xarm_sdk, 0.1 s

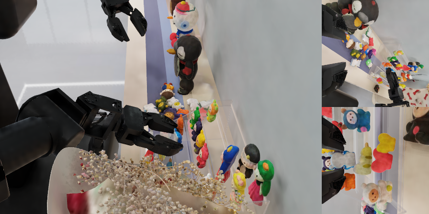R 363 -91 94, 86 15 -48, -16 99 2, 40. L 223 274 186, 51 -65 -56, -79 -62 0, 48. Camera 336 -638 681, -2 75 -66, 100 3 0
right.set_servo_cartesian([363.5, -91.0, 94.3, 177.0, 61.2, -173.5])
right.set_gripper_position(410)
left.set_servo_cartesian([223.0, 274.2, 186.0, -179.7, -56.1, -52.3])
left.set_gripper_position(498)

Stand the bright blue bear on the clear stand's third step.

right.set_servo_cartesian([363.2, -91.0, 93.3, 177.0, 61.3, -173.6])
right.set_gripper_position(534)
left.set_servo_cartesian([223.0, 274.0, 186.2, -179.7, -56.2, -52.3])
left.set_gripper_position(506)
